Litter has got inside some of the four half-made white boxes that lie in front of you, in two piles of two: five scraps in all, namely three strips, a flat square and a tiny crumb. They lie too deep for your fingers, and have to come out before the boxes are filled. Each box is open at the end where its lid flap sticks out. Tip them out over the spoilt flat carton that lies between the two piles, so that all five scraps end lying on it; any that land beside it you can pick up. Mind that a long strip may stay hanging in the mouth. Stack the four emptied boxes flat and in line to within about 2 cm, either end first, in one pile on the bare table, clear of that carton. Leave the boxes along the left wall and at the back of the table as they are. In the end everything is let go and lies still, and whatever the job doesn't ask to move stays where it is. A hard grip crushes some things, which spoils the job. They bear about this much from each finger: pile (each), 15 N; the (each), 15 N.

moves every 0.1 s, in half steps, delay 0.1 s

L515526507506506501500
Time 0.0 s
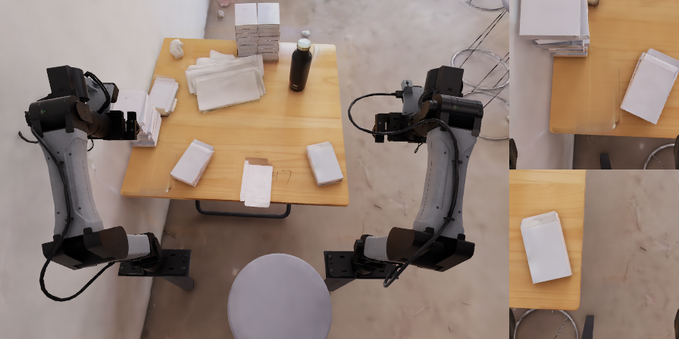C563 R589668361499588547600503498098 L412665364499586551600501500098

L530550514512512500500
L540568512512516500500
L534544503510512500500
L536544503513514498500
L540550512517516497500
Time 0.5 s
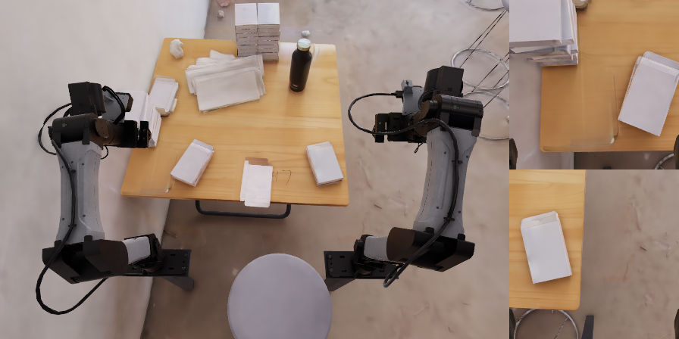C563 R589668361499588547600503498098 L417676368502583556600502494098

L549564510515518497500
L542548504509516496500
L542548504511516496500
L545550511517516495500
L551562510515520495500
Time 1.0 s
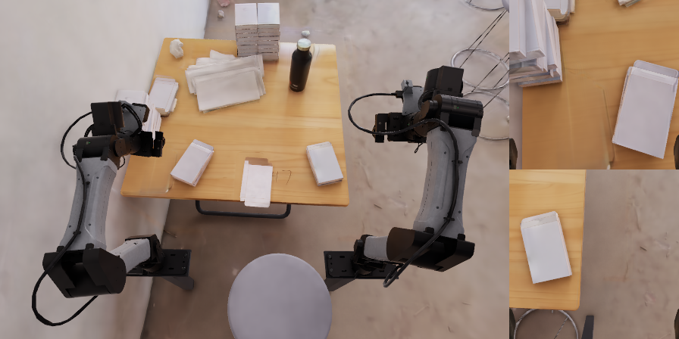C563 R589668361499588547600503498098 L423688371507576564599504485098

L540548504509516496500
L542548504509516494500
L547550511515518495500
L553564510516520493500
L540550502509516494500
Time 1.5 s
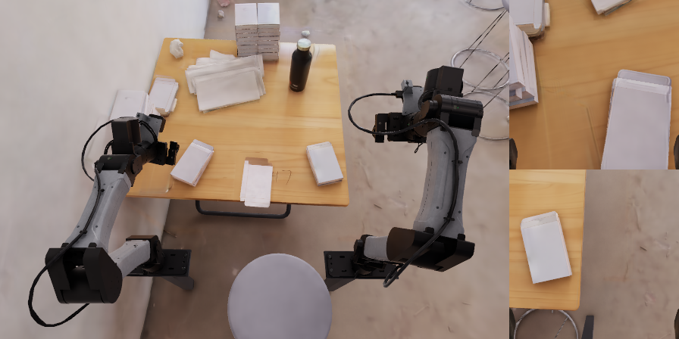C563 R589668361499588547600503498098 L431700375514569571597505476098

L540552502507518493500
L545554509511520494500
L551570508509522494500
L543564500503518496500
L539554499503516496500
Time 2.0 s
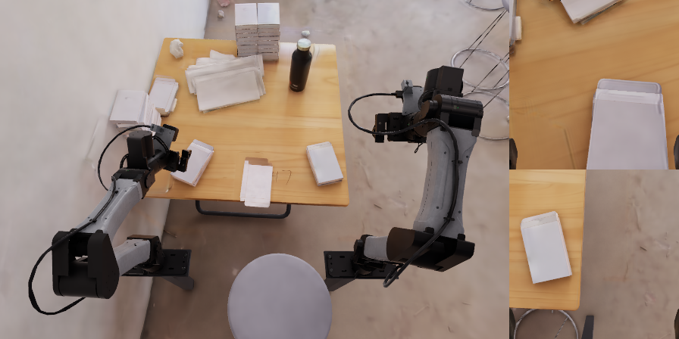C563 R589668361499588547600503498098 L438712378523561575595504468098

L534540503507516497500
L533540500505516497500
L529538498503514496500
L527530497503514496500
L525526497502512498500
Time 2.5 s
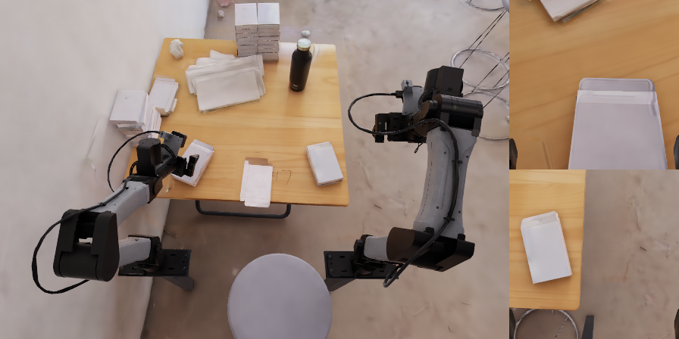C563 R589668361499588547600503498098 L442720380529557577593504462098

L523522496502512498500
L523520496502510498500
L521518496502510498500
L521518496502510498500
L517516495500510498500
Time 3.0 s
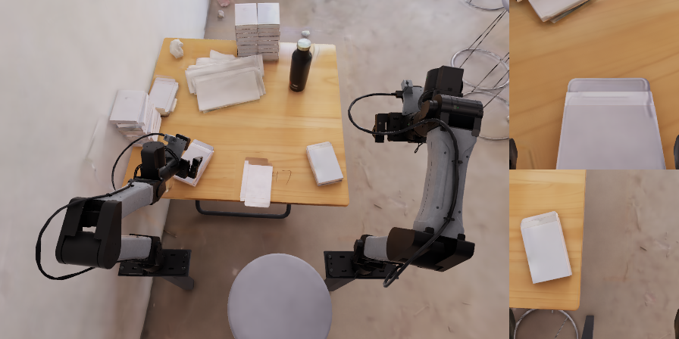C563 R589668361499588547600503498098 L444723381531555578591505460098

L516512493498508500500
L514504492500508500500
L513502494500506500500
L511502494500506500500
L511502494500506500500
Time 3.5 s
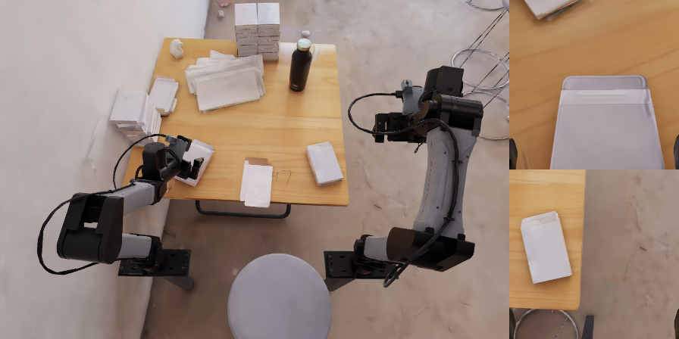C563 R589668361499588547600503498098 L445725381532555577591504459098

L507502495
L507500497
L504500499
hold
hold
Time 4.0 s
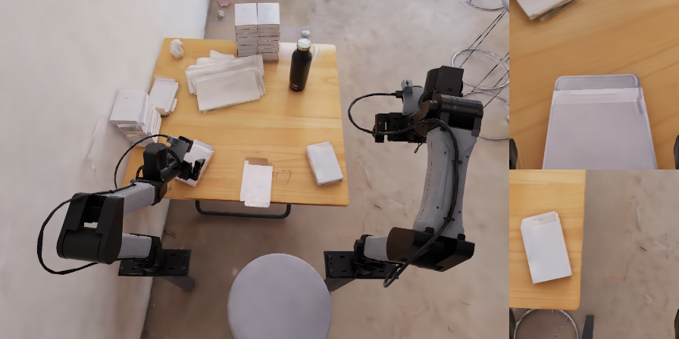C563 R589668361499588547600503498098 L446725380534555576590504457098

hold
R486526509506498499500 L498500498
R474550519515494499500 L498500498502502500500
R467558514512494500500 L498498498
R464556509514496501500 L498496500
R462558515518496501500 L496496499
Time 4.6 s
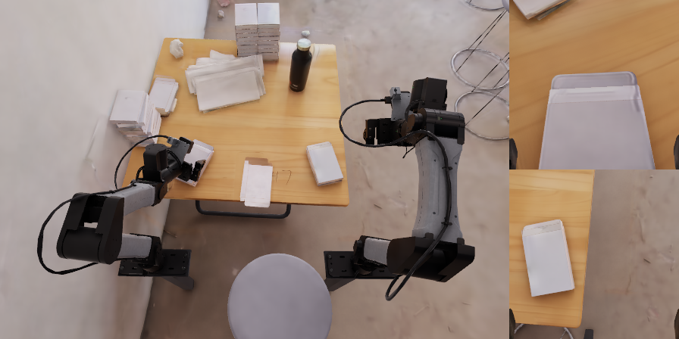C563 R585677365497585553600502502098 L447725379535555576589504455098

R470550508512498500500 L496494501
R470554508512498502500 L496494501
R468558516516498501500 L496494501
R474546507512498500500 L498494502
R474550507510498500500 L498494502
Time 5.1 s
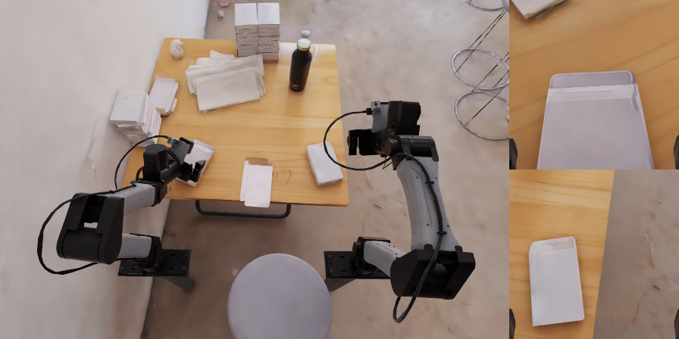C563 R578689370494578563600502507098 L447725379536555576589504455098

R470552517516498501500 L498496502
R478542508510500502500
R479546504508500502500
R477542516514498501500
R471554515514496501500
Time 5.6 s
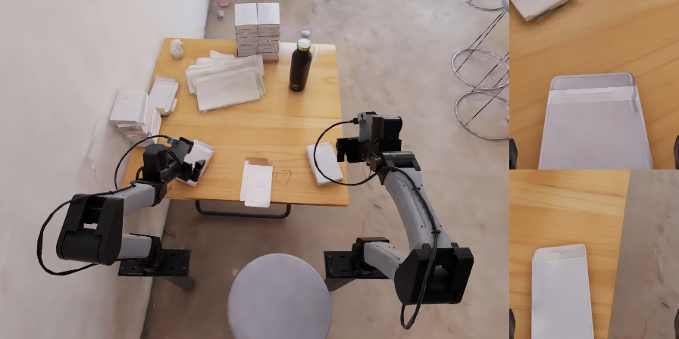C563 R572699373491571570599501511098 L447725379536555576589505455098

R471560513512498500500
R473558511510498502500 L498508500496500499500
R475558511508498502500 L500518498494500501500
R478556510506500501500 L501528496490500500500
R478554510506500501500 L501536494487500502500
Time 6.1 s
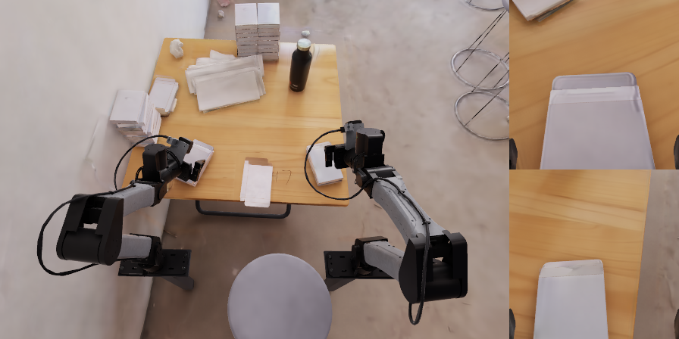C563 R566709378487562578599501516098 L446725379535555576589504455098

R482548507504500501500 L499540494485500501500
R487542504504500501500 L499538494487500502500
R487536504 L499536494487500502500
R487532504504500501500 L499534494487500502500
R487532504 L501530494489500502500
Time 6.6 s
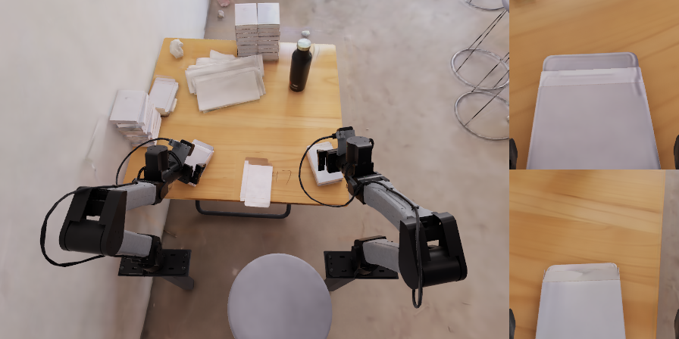C563 R562717380485557581598500518098 L446730378535560572589502455098

R489530502502500502500 L501526494492500500500
R491526502 L501522496492500500500
R493522503502500502500 L501522496492500500500
R491520502 L501522496492500500500
R490522500502500500500 L501520496492500500500
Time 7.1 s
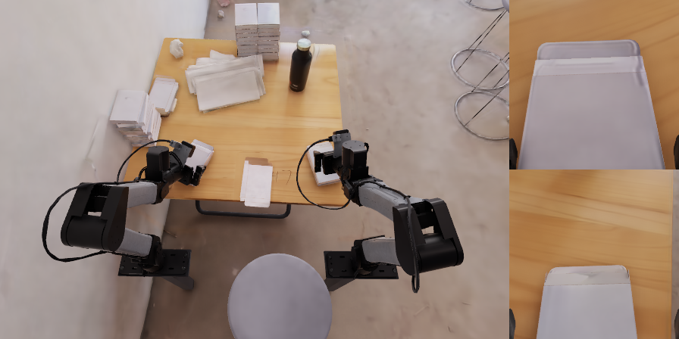C563 R560721381484554582598501519098 L446733378535562570589501455098

R490520500 L501518496494500501500
R494516499 L501516496
R498510498 L501516496
R500504498 L501514496
L501516496
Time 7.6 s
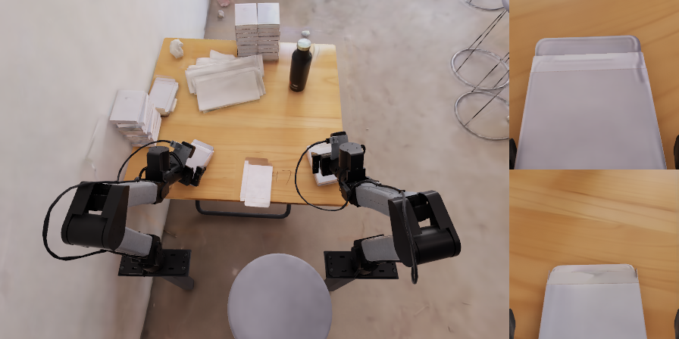C563 R559724382483553583598500519098 L446733378535563570589501455098

L501516496
L500512498
L500504498
hold
hold
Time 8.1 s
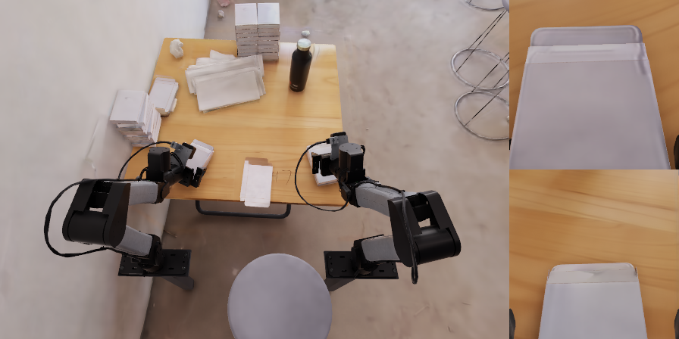C563 R559724381484553583598500519098 L446735377535564568589500455098

hold
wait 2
L500500500500500500495
L500500500500500500495
L500500500500500500495
L500500500500500500495
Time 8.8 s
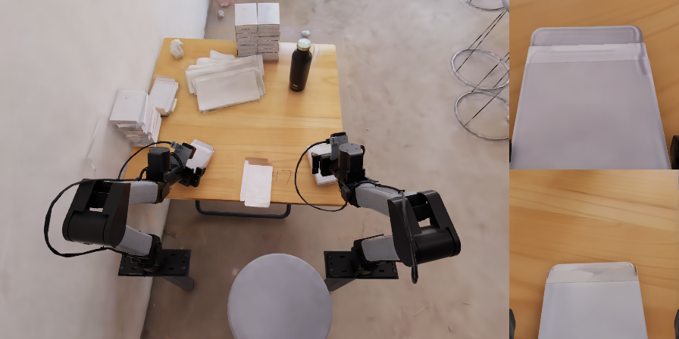C563 R559724381484554583598501518098 L446735377535564568589500455093

L500500500500500500495
L500500500500500500495
L500500500500500500495
L500500500500500500495
L500500500500500500495
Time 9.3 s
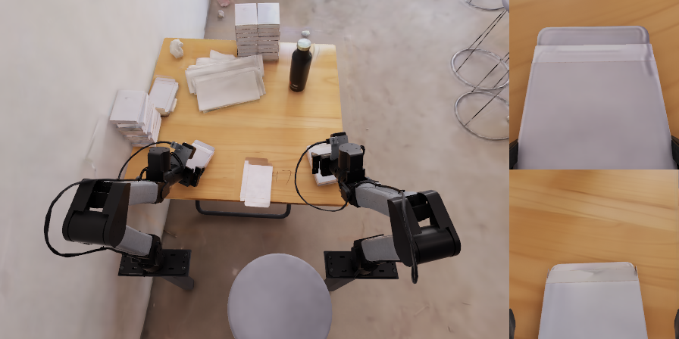C563 R559724381484554583598501518098 L446735377535564568589500455086

L500500500500500500495
L500500500500500500509
hold
hold
hold
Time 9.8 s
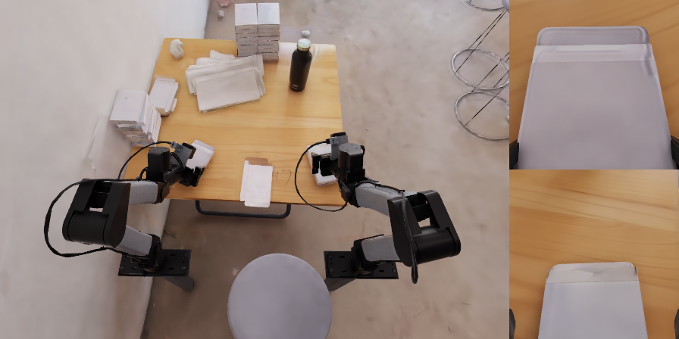C563 R559724381484554583598501518098 L446735377535564568589500455086

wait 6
L501482506506500499500
L502464511513500498500
L538440495515496497500
L574422478515494495500
L585440463507486497500
L568466464498474498500
L546482472494468499500
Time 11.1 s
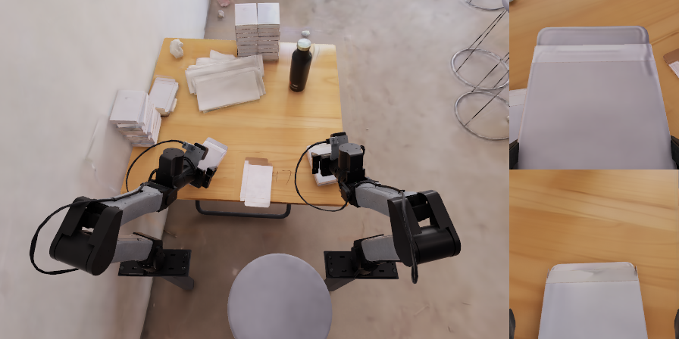C563 R559724381484554583598501518098 L460727371538561570587502451086

L544476482496462497500
L551462490501462496500
L552456496505462495500
L554462494503460494500
L557470489501460494500
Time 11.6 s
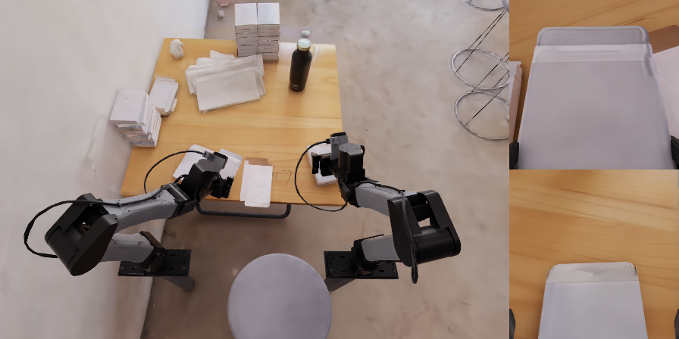C563 R559724381484554583598501518098 L473727362528568568592501460086

L557468491502462492500
L561464491502460490500
L565464488502460488500
L569466489503464486500
L570466487499464485500
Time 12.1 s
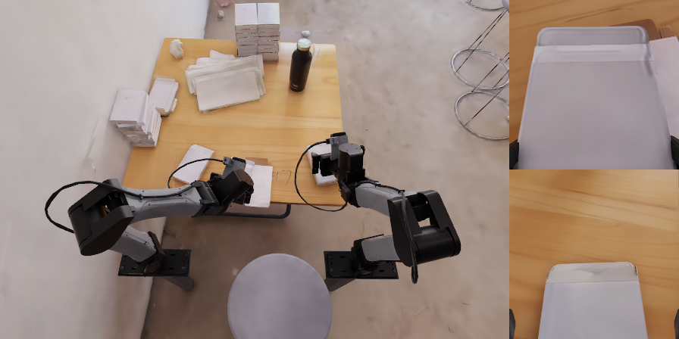C563 R559724381484554583598501518098 L486726355516573566597502475086

L574468484494464487500
L574470488496466487500
L565472490490468488500
L555476490482468490500
L544476496475474491500
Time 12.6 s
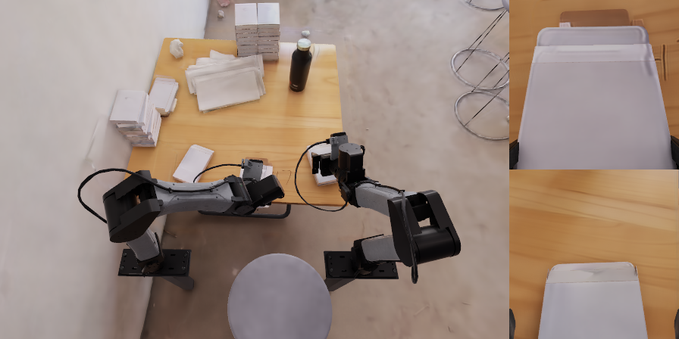C563 R559724381484554583598501518098 L498724350503580560600502491086

L535482499467478492500
L521486506463486493500
L515490515461490492500
L513490519459494492500
L517490518456498494500
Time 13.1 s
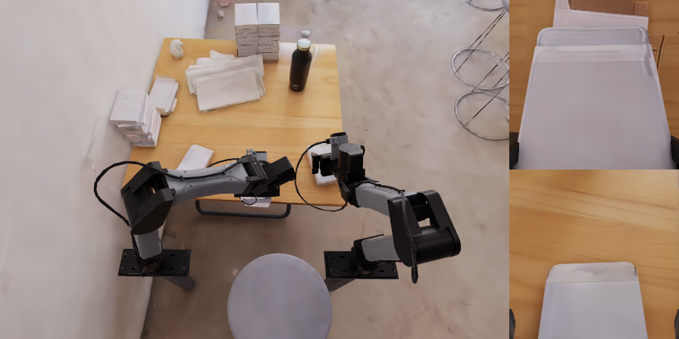C563 R559724381484554583598501518098 L501722350498592539600501503086

L519488516456502494500
L521486518457504492500
L519486518457506492500
L519484520459506492500
L517486518461506492500
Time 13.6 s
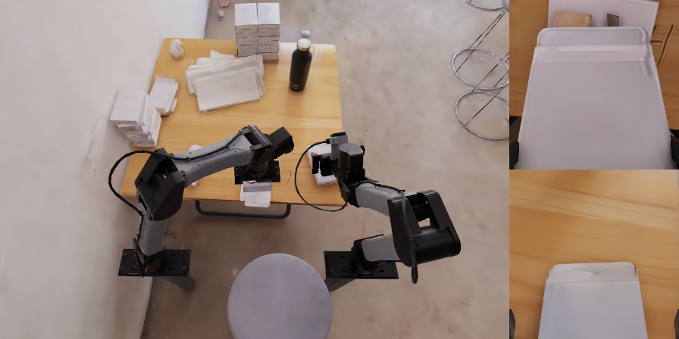C563 R559724381484554583598501518098 L501720354498599510600501505086

L515488515461506490500
L511486504469506494500
L505484495476506495500
L506474489493506497500
L504464489503506496500
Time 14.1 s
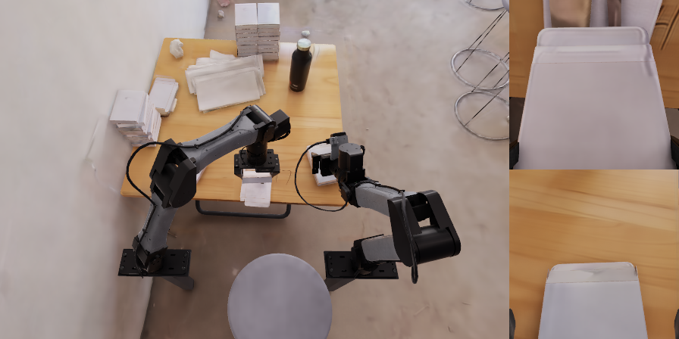C563 R559724381484554583598501518098 L501718355498599488600502503086

L503450493515504497500
L505434493523504496500
L505426493527502495500
L501426496529500498500
L495444503523496498500
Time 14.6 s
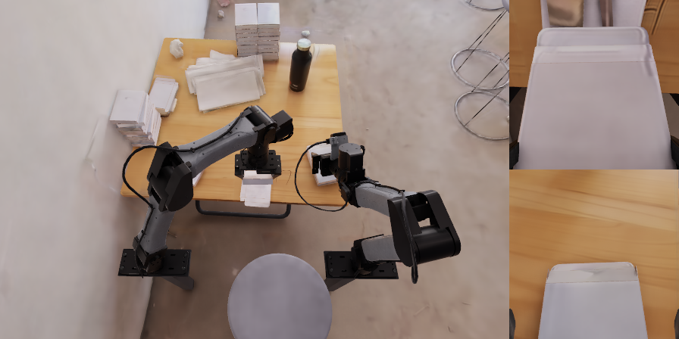C563 R559724381484554583598501518098 L502713352499600492600501500086

L495460507516496499500
L497470507512496500500
L497472506510498500500
L499472506511498498500
L499472506511500498500
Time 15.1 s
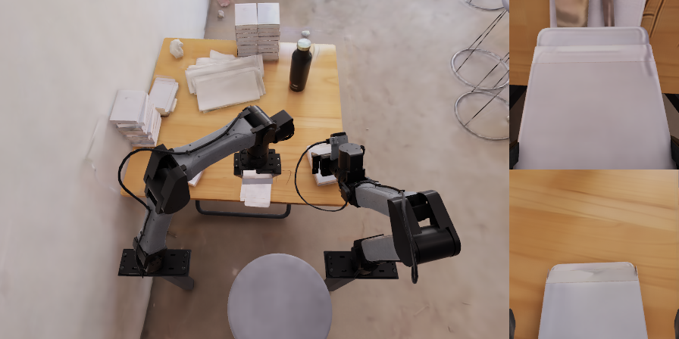C563 R559724381484554583598501518098 L502711352498600497600502502086

L501472504509500498500
L502476502507500497500
L502486502
hold
hold
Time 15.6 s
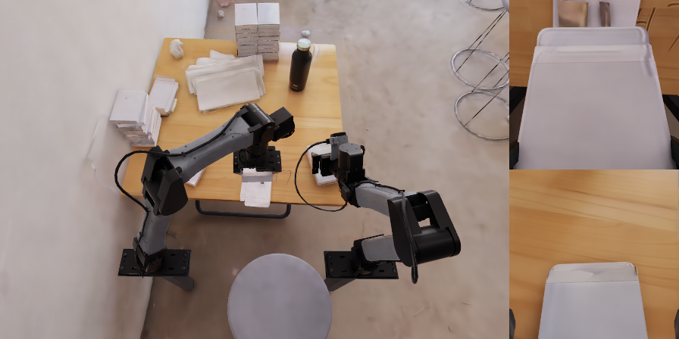C563 R559724381484554583598501518098 L502707353499600501600501502086

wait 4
R499500494502498500500 L503514527512502500500
R501498486 L505526556527502499500
R501500484 L499528555524502503500
R500492492 L485538556525504509500
R498490498 L487544569531506508500
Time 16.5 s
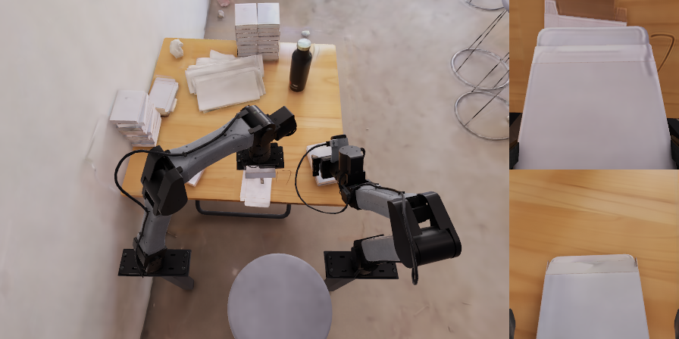C563 R559725380484554583598501518098 L505708359502599513600497501086

R498490498 L482540560527504509500
R500490498 L473538564526504511500
R500490498 L479538575531504510500
R500494498 L476536562526504511500
L473540564526502511500
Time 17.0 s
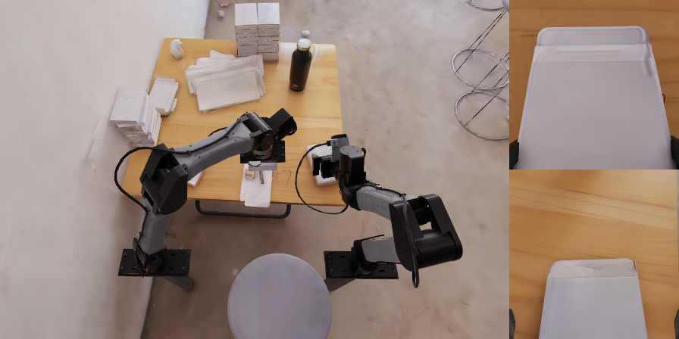C563 R559724380484552584598501519098 L507714372504594533600496498086

R500502498 L478548571530504512500
R500502498 L475540556522502512500
L469546555519502516500
L475554564522502512500
L474564572522504514500
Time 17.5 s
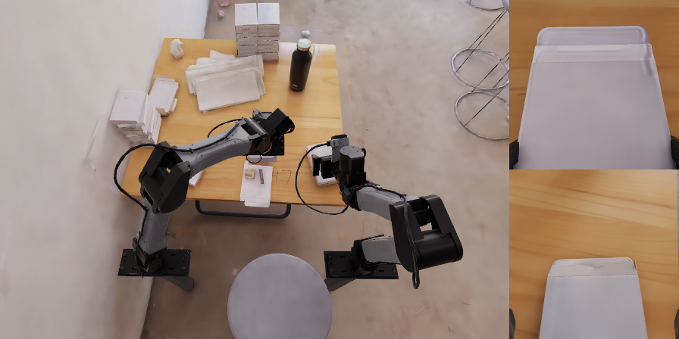C563 R559724380484553583598500519098 L508716385507585552600494496086

L468576569517504518500
R500510498496500501500 L469584563514504521500
R501520496494500501500 L470586557510504520500
R501530496490500498500 L474582552508504520500
R501538494488500498500 L472578552509502518500
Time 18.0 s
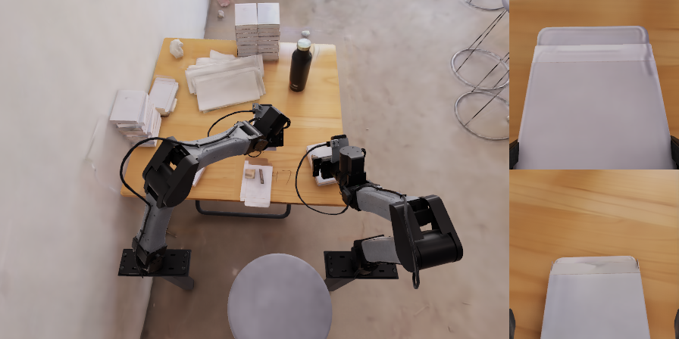C563 R559725379483554583598501520098 L508721399509574566600493494086

R503540494486500497500 L472578548507502518500
R503538494488500498500 L472580541507502518500
R501534496488500498500 L472580531503502517500
R501532494490500498500 L471580523499502516500
R501528496490500498500 L472580519497500516500
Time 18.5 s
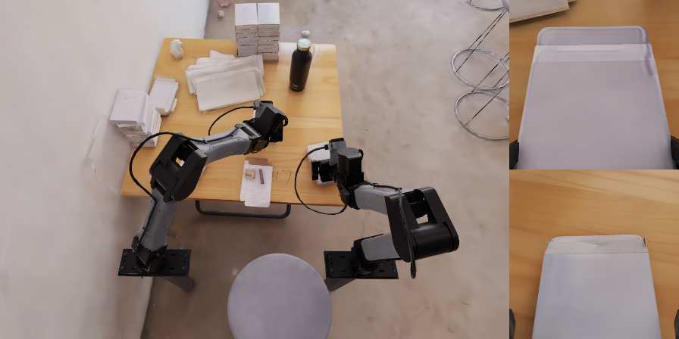C563 R559730378483559579598501520098 L509724408510567573600494492086

R501528496490500498500 L474580517497500514500
R500522498494500499500 L474574509495500513500
R502518498494500499500 L474572509495500513500
R502516498 L474568509497500514500
R500516498 L473572511497500514500
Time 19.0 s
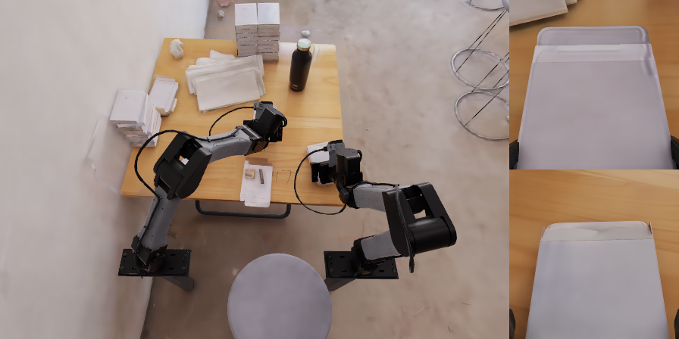C563 R559733377484562577598501520098 L509728412510565576599495491086

R502516498 L472574509495500513500
R502514500 L470576508495500513500
R502510502 L470576508495498513500
R502508502 L471574504493498513500
R502508500 L471568501493498513500
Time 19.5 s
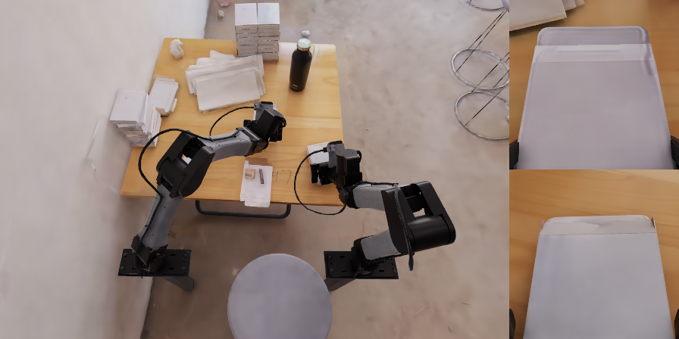C563 R559734377484563576598501520098 L509731415510562577599496491086

R502508502 L473560501493500513500
R502506500 L473556501494498511500
R502504500 L472558499492498511500
L472558499492498511500
L476550497494500511500
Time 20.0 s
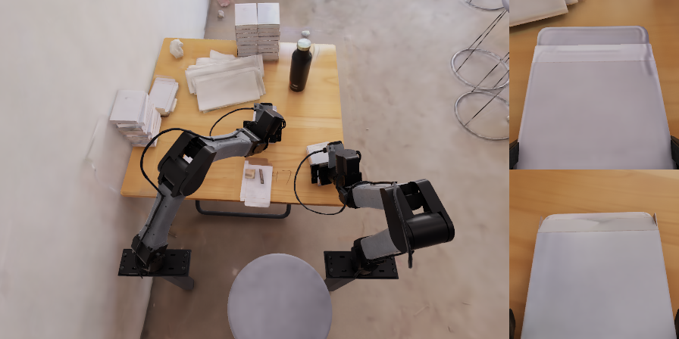C563 R559735377484563576598501520098 L508734415509563577600497491086

L486532497497500507500
L496510499
hold
L502496500
L502496500
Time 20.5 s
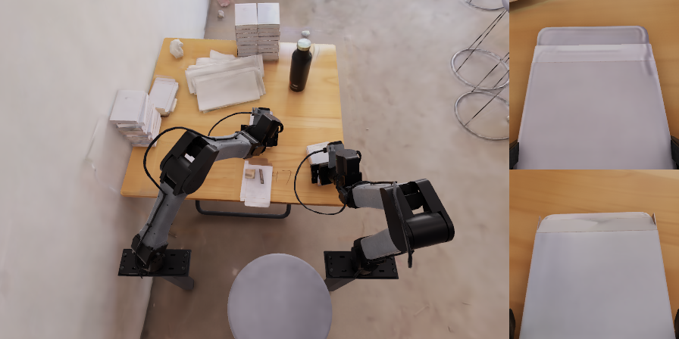C563 R559735377484563576598501520098 L505739415506565575600502491086

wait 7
R500500500498500500495 L502490500500500498514
R500500500498500500495 L504484501503500496513
R500500500498500500495 L505456505505500493507
R500500502500500500495 L509428508510500490500
R500498502500500500495 L509402508513500486500
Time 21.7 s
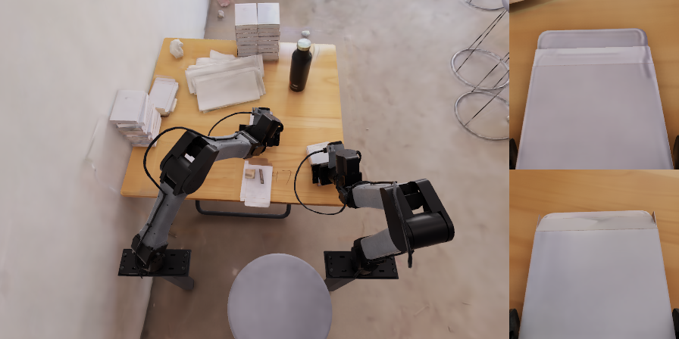C563 R559736377484564575598501520092 L505739415506565576600501491098

R500498502500500500495 L510378510518500483500
R500498502500500500495 L509376508518500483500
R500496502500500500495 L507392505515500485500
R500496502500500500495 L475424493510502492500
R497496504500500500495 L447448481507506495500
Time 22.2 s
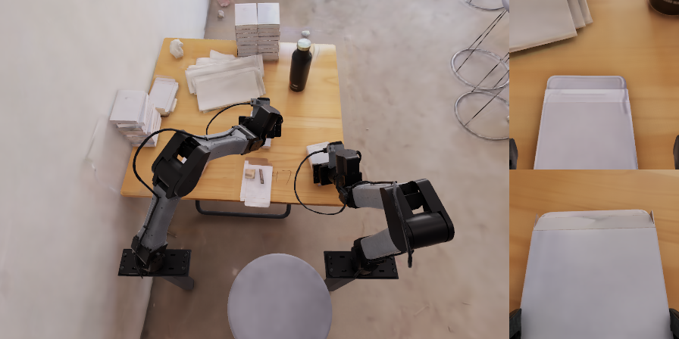C563 R559736377484564575598501520086 L506725416510559580599495491098

R497496504500500500509 L431460478506508499500
R497482506506500501500 L427464480504510501500
R496468509512500502500 L430468474504514501500
R498460512514500503500 L444470475502514500500
R473450501513502505500 L449470478502514500500
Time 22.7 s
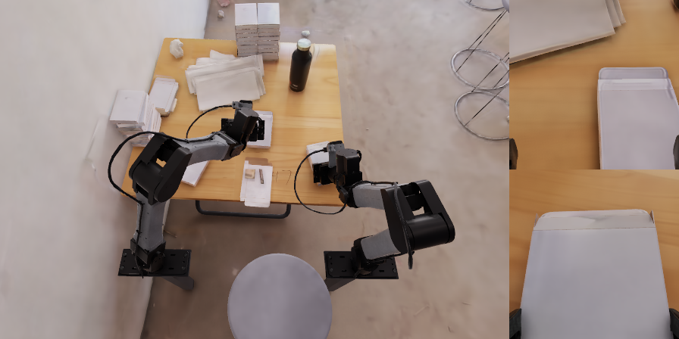C563 R559734377484563576598501520086 L491723412510557581599497490098

R449446490513502505500 L453470479504516501500
R433438487515506505500 L452472476504516501500
R458448496513510505500 L469472482504514499500
R463460493507518505500 L469474482504514499500
R454466483503522505500 L464476477504514499500
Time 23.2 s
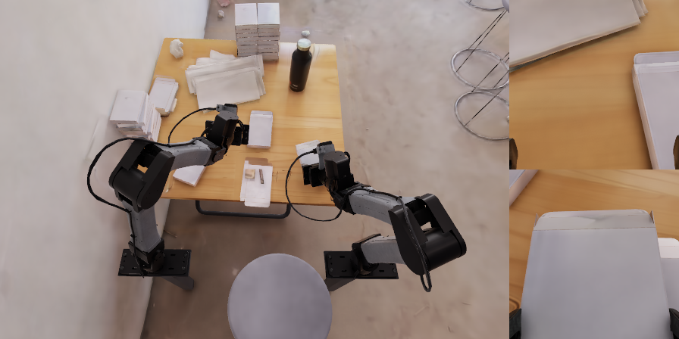C563 R548728373480561577597501524086 L479722408512557581599500485098

R445466479503522505500 L456478475502514498500
R445462481505528507500 L454476475504514499500
R445464479505532507500 L458478474504516499500
R447468481507532507500 L463482472504516499500
R447474481504534509500 L467484473504518499500
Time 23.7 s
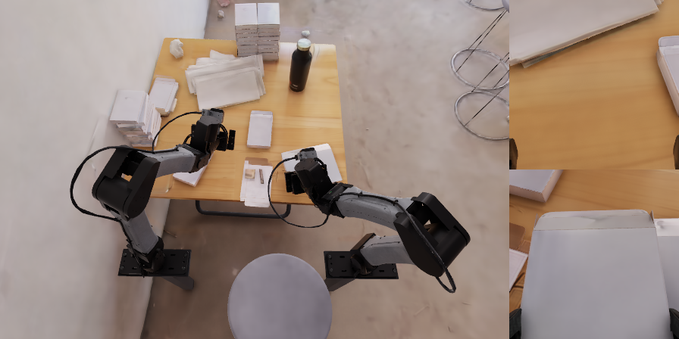C563 R534726364484566574598501520086 L467722403514557581598502482098

R445478479504534509500 L469486472504518499500
R445476481506532509500 L473486470504518499500
R441476480506532511500 L477486469504518499500
R437478478504532511500 L479488470504518499500
R435478479506530513500 L481490472504518499500
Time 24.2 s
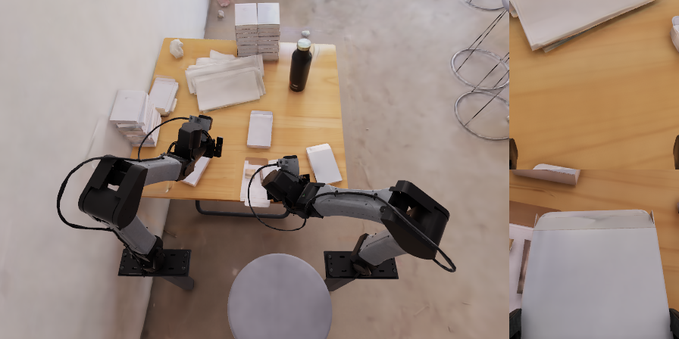C563 R523726357493570571599499511086 L459723398517557580597504477098

R431478478505530515500 L485492471505518497500
R429480476503530515500 L488494467505518497500
R429480476503528515500 L492494468503518496500
R425482475499528516500 L492494468503518496500
R424482473493528515500 L492494468505518497500
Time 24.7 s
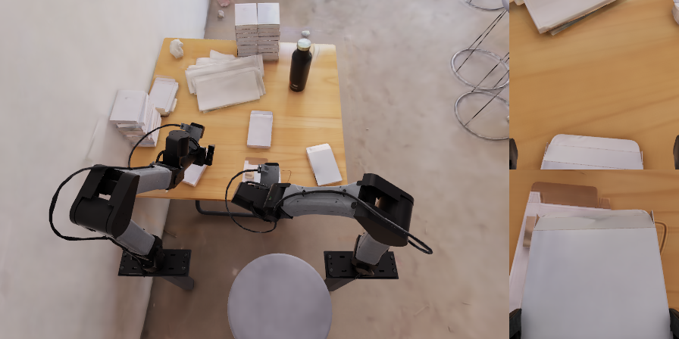C563 R509725349501575567600499499086 L453725392521557579596505471098

R433486479495524515500 L495492473505516495500
R445490481485522515500 L499494473505516497500
R459494480475520511500 L501492476505516495500
R470496488467518512500 L501494474505516495500
R480500496461514511500 L499494473505516497500
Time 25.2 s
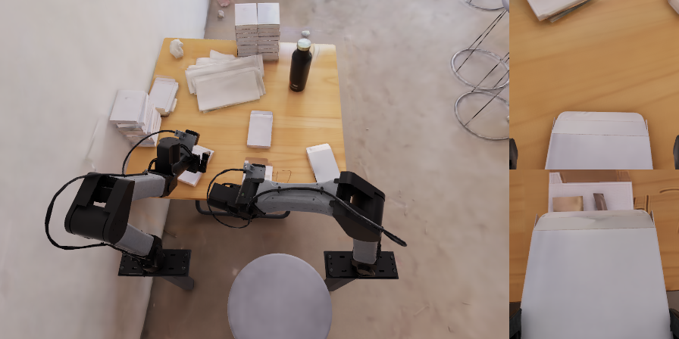C563 R498722344508582557599500487086 L449727387525557579594505466098

R491502506459510510500 L499496471503516496500
R492504511457506512500 L499494473505516497500
R490502508457500512500 L501494474505516495500
R488500510455496512500 L501496474505518495500
R486498509455494512500 L506494481505516495500
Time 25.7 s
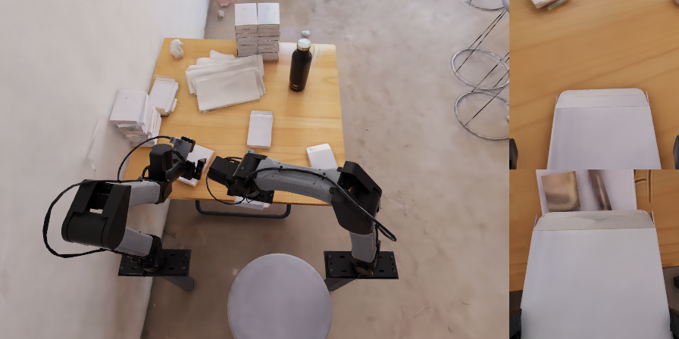C563 R498720345506595530597501478086 L446729382529556577592505462098

R484498511455494514500 L511488488505512497500
R483498513457494514500 L514486492505510497500
R483498513457492514500 L513484494505508495500
R486496511458492514500 L513488494503508494500
R486498509458492514500 L511488494503508494500
